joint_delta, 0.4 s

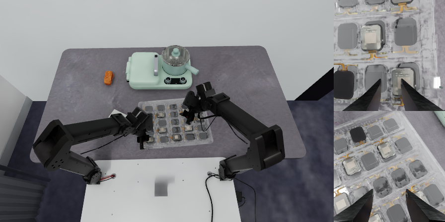R joints 22 81 54 -33 -25 -39, 285 -114 125, 24 56 -79, 92 -40 0, 40. L joints -46 84 42 -22 9 40, 196 58 47, 14 -41 -90, -99 -6 -13, 24. Camera -145 -11 916, 48 -3 -88, -3 -100 2

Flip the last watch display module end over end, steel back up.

R500500500500500500499 L579526557434545559499
